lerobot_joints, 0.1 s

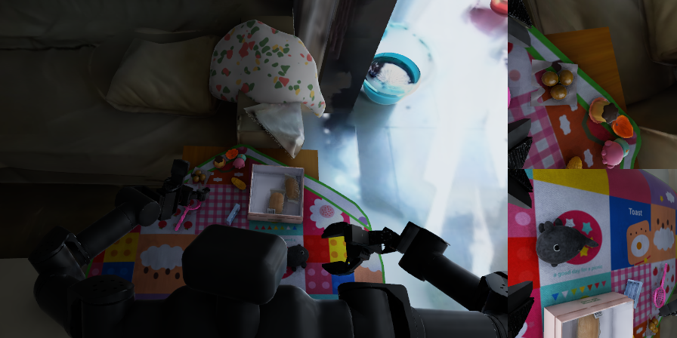R joints 4 -80 38 -107 -25 -10 39, 257 -240 97, 4 71 -70, 100 -5 0, 82. L joints -36 48 -62 -93 72 29 25, 512 188 40, 60 -20 -77, -32 -95 0, 80. Camera -39 -16 1307, 44 -1 -90, 1 -100 1
{"right_j1.pos": 4.3, "right_j2.pos": -80.5, "right_j3.pos": 38.3, "right_j4.pos": -106.8, "right_j5.pos": -24.6, "right_j6.pos": -10.3, "right_j7.pos": 39.4, "right_grip.pos": 100, "left_j1.pos": -36.2, "left_j2.pos": 47.6, "left_j3.pos": -62.3, "left_j4.pos": -92.9, "left_j5.pos": 71.7, "left_j6.pos": 29.0, "left_j7.pos": 24.7, "left_grip.pos": 97}

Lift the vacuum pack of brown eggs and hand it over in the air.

{"right_j1.pos": 4.3, "right_j2.pos": -80.5, "right_j3.pos": 38.3, "right_j4.pos": -106.8, "right_j5.pos": -24.6, "right_j6.pos": -10.3, "right_j7.pos": 39.4, "right_grip.pos": 100, "left_j1.pos": -37.5, "left_j2.pos": 42.8, "left_j3.pos": -63.4, "left_j4.pos": -85.2, "left_j5.pos": 68.8, "left_j6.pos": 27.6, "left_j7.pos": 21.6, "left_grip.pos": 97}
